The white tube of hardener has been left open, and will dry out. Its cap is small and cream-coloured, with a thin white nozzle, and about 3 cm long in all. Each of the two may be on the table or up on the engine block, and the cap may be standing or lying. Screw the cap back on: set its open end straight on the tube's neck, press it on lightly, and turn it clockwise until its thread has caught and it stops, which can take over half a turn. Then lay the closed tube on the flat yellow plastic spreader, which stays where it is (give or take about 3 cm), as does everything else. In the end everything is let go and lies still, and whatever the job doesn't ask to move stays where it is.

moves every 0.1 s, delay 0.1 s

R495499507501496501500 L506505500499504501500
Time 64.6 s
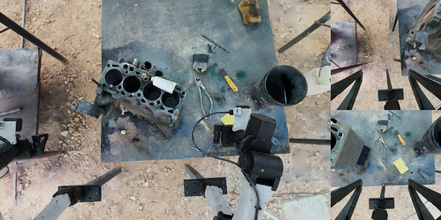C581 R552670261500591542600498502098 L379663255501589546600498501098

R490498514501492501500 L511509500498508502500
R481496525503485503494 L519515499498514504491
R473491534505479504494 L525517500498520506491
R476487527507482503500 L519511498500516505500
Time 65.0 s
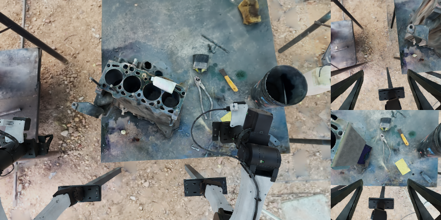C581 R549672265496592539600500509095 L383668255504591541600499493092

R473486528508481504495 L519509497501517506495
R470484530509479504500 L522511496501519506495
R474485526508482504500 L519507496501516505500
R471488526508481504500 L519510497501517505494
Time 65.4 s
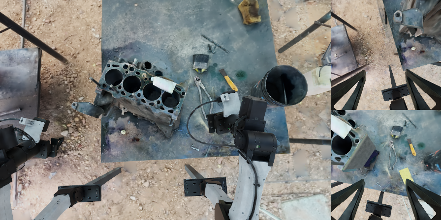C581 R542671274485590540596504528089 L392675254508593536596502473085

R468487528509479505500 L522512498501519506494
R472487523509482504500 L518509497500516505500
R470489524509480505492 L518510497500517505494
R465487526510478505492 L521513498500519506494
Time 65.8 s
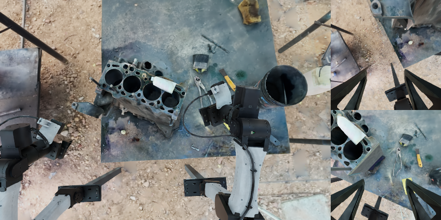C581 R536671280475588540590506543085 L398680254509594533590506458077

R470487522509482505500 L518511498500516505500
R467490521509481505495 L519512498500517505494
R464489523510479506495 L521516499499519505494
R469488519509482505500 L518513499499516504500
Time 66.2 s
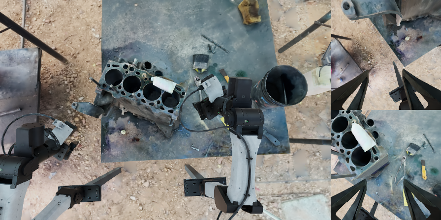C581 R529671286466585540582507557078 L405684253510595529582508444070

R467490519509481506500 L519515499498517505494
R463489521511479506500 L523518500498520505494
R468489517510482506500 L518515500499516504500
R464492516509481506492 L519517499498517504494
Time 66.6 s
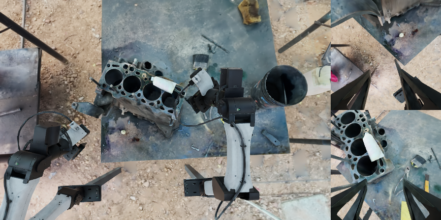C581 R521672292456582537571507570077 L412690252511596524570509429063

R461491518511479507492 L522518499498519505494
R467490514510483506500 L519514499498516504500
R464492513510481507495 L519517499498517505495
R461491514511479508495 L522518500498520505495
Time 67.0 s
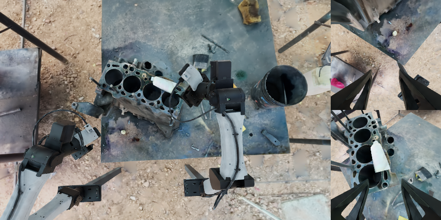C581 R512673297446577533557505582067 L419696252510598518556510418056

R459492514511479508495 L528523498497523506492
R462495511510481508500 L529526498496525506494
R474492506508487506500 L529525498497525506492
R484488502507491505500 L528524498497525506494
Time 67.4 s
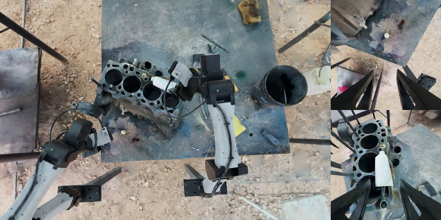C581 R503675301437573528544503590063 L428704251509599512537508407047

R490486501506494504500 L527525499496525507492
R491488501505496504500 L527525502496526506495
R492489501504496503500 L526525509497526506495
R492491500504497503500 L526521517499526504500
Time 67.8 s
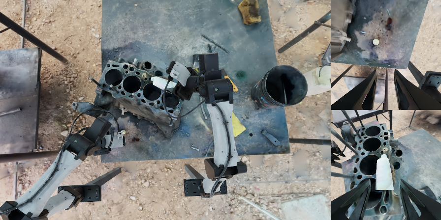C581 R502674302435570528541501591063 L437716249501600501509501400037

R493492500503497502500 L520509517501519502500
R495496499 L517507519502517501500
R498497499 L515506521502516500500
L515508521501515500500
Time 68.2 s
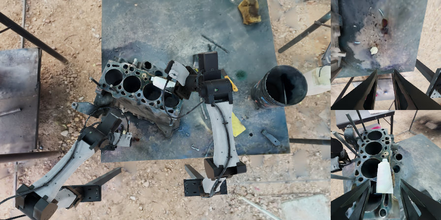C581 R500672302433568528538499592063 L441722253498600499491498400035

L513508519501514500500
L511503516502510499500
L510500515502509499500
L509500515502507499500
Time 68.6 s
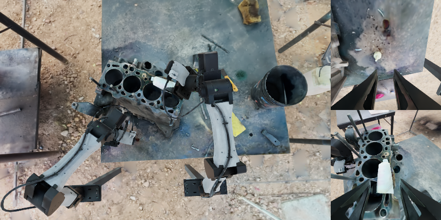C581 R500672302432568528538499593063 L442726256496600497481496402035

L508501515502507499500
L507502513501506499500
L508501514502506499500
L508501514502506499500
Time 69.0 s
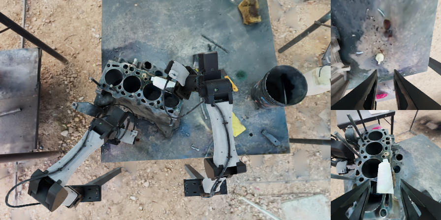C581 R500672302433568528538500593063 L443728257494600496476495403035

L507500513502505498500
L507498511502504498500
L506496510502503498500
L506495510502502498500
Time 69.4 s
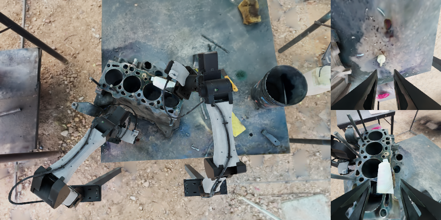C581 R500672302433568528538500593063 L444729258494600496472494404035

L506496509502501498500
L505496509
L504497506
L502498504
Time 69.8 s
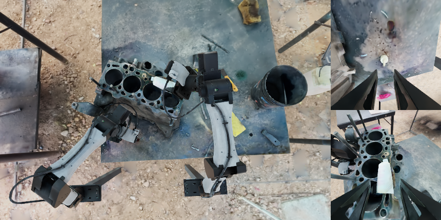C581 R500672302433568528538500593063 L445728260495600498471496404035

L501499502
hold
hold
hold
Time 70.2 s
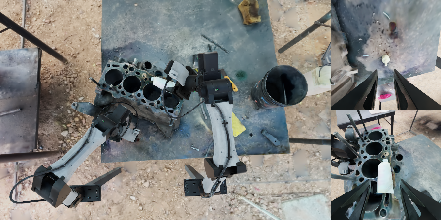C581 R500672302433568528538500593063 L445728260495600498471497404035

hold
R493509503 L501510499
R487515505 L501517498
R484521504 L500523496
R489518500496501500500 L496521490497500502500
R493515499497502500500 L496520489496500502500
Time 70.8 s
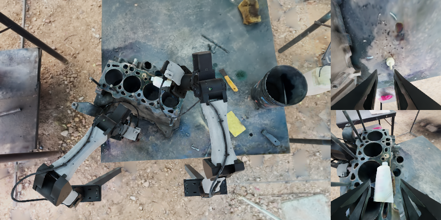C581 R495676303432568528536498593063 L446732262497600501471500404035

R494513501498502500500 L496518490497500501500
R493513499497502499500 L497518490497500501500
R494509498 L496517489496500502500
R495510499 L496516489497500502500
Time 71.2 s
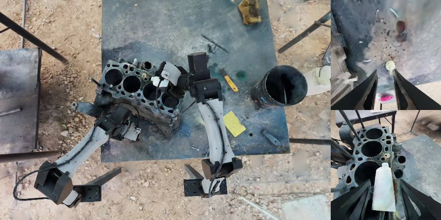C581 R493679304432568527536499593063 L446735262497600501471500404035

R496511499 L496516490497500502500
R496510500 L496517491497500502500
R496510499 L497517491
R498508499 L497515492
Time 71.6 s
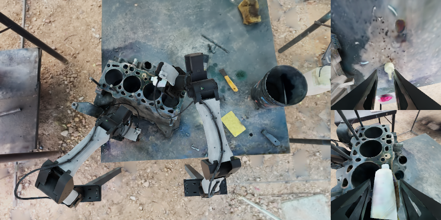C581 R491681305432568528536499593063 L446737262497600499471498404035

R499506498 L497513492
R500504498 L497512493
R500504498 L497512493
R500504498 L497512493
R500504498 L497512493
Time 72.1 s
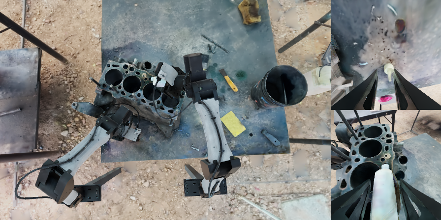C581 R491682305432568527537499593063 L446737261497600499471498404035

R500502498 L497512493
R501499498 L497512493
R501496498 L497512493
R501495498 L497512493
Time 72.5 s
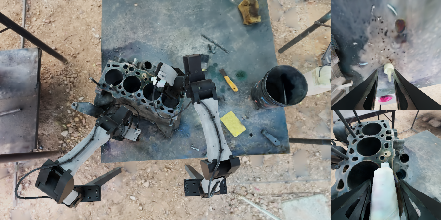C581 R491685305433569526538501593063 L446737261497600499471498404035

R500494498 L497512493
R500494498 L497511493
R500494498 L497512493
R500495499 L497511493
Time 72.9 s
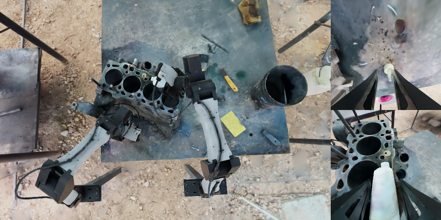C581 R491684305433569527538500592063 L446737261497600499471498404035

R500497499 L497512493
R499498499 L497512493
L497512493
L497512493
L497511493
L497512493
L497512493
L497512493
L497512493
L497512493
L497507493
L497503493
L497499493
L497496493
L498496494499500501508
L498496495499500501508
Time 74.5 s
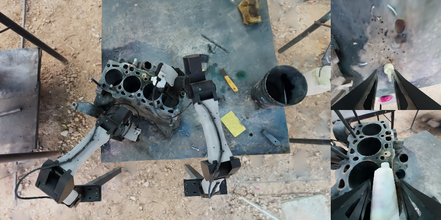C581 R491684305433569528538500592063 L446737261497600499471498404039

L498496495499500501505
L499496495
L499496496
L499496496
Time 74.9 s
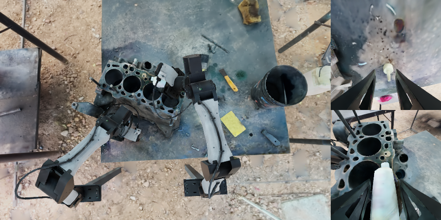C581 R491684305433569528538500592063 L446737261496600498471497404043

L500498497
L501500498
L500502499
L499504499
L499506498
L499508497
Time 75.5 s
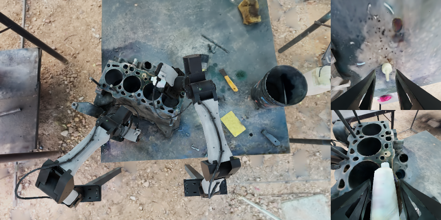C581 R491684305433569528538500592063 L446737261496600498471497404043

L499509496500500501494
L498508497500500501494
L498507497
L498506497
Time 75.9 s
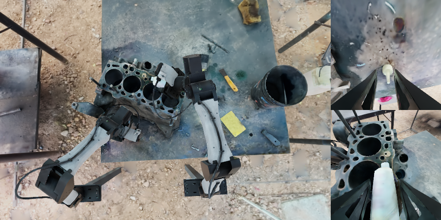C581 R491684305433569528538500592063 L446738261496600499471498404038

L498506497
L497505497
L497505497
L498504497
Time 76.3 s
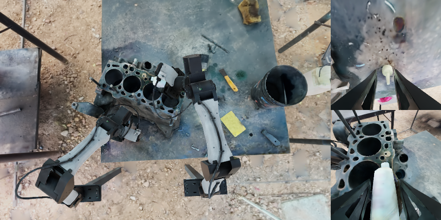C581 R491684305433569528538500592063 L445739260496600498471497404038

L499502499
hold
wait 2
R500499500501500501492 L502502499499500500495
R500499500501500501492 L503502498499500500495
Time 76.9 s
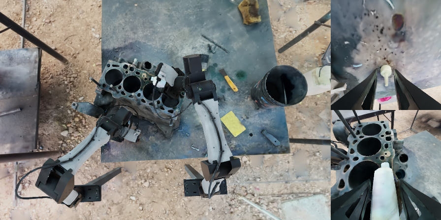C581 R491683305434569528538499592060 L445740260495600498472497404036

R499500498500500501460 L503502498499500500480
R503505501499501498460 L503501499500500500482
R505513505498503496464 L502500499500500500492
R506520507497503495482 L502500500500500500495
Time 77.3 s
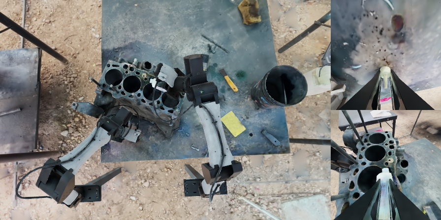C581 R490678303429565528535499594010 L445740260495600498472497404021

R506519507497503495500 L501500500500500500495
R505518507497503496500 L501500500500500500495
R505517507497503496500 L501500501500500499505
R504516506497502497500
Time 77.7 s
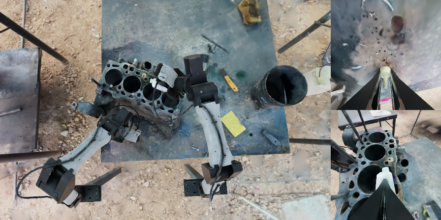C581 R490679303430565528536499593000 L445740260495600498472497404021

R504515506497502497500
R504514505498502497500
R504513505498502497500
R504513505498502497500
R504513505498502497500
R504513505498502497500
R504513505498502497500
R504513505498502497500
R502505502499501499500
R500496500500500500500
R500497500500500500540
R500496500500500500540
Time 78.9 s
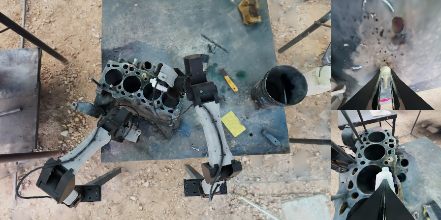C581 R490679303430565528536499593008 L446740260496600498472497404021

R500498500499500500540
R499495499500500501523
R499491499502499501513
R498485497503499503500
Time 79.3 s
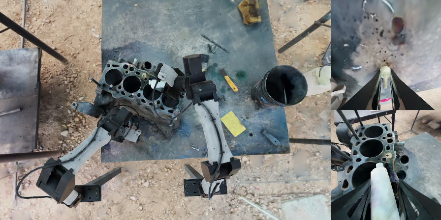C581 R491683304433569527538500593062 L446740260496600498472497404021

R497484497503498503500
R497485497503498503500
R497485497503498503500
R497489497502498502500
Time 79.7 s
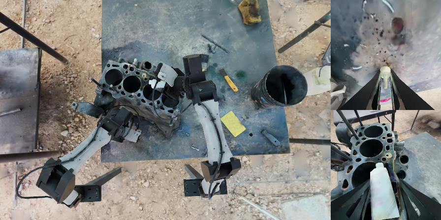C581 R491682304432568527537500593062 L446740260496600498472497404021

R497493498502498501500
R497499498501498500500
R497503498500497499500
R496505498500497499500
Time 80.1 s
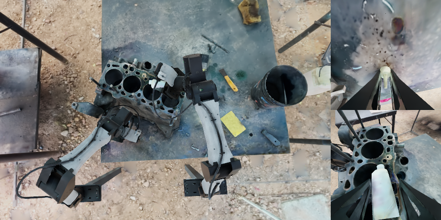C581 R491681303432568527537500593062 L446740260496600498472497404021

R495507500500496499500
R495510500500497499500
R496512501
R497514501499498499495
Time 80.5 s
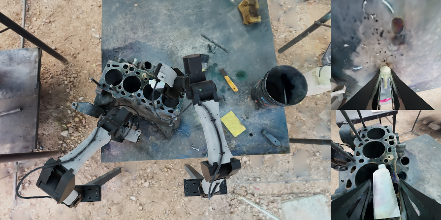C581 R490681303432568527535499594062 L446740260496600498472497404021

R497516500499498499495
R497516500
R498516499
R498513499
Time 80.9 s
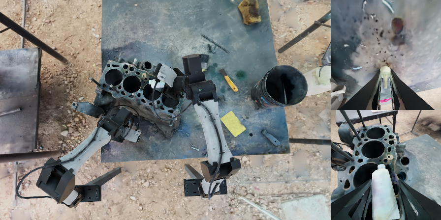C581 R490681304431568527535499594057 L446740260496600498472497404021

R497513499
R497513499
R498512499
R498510499
R499507500
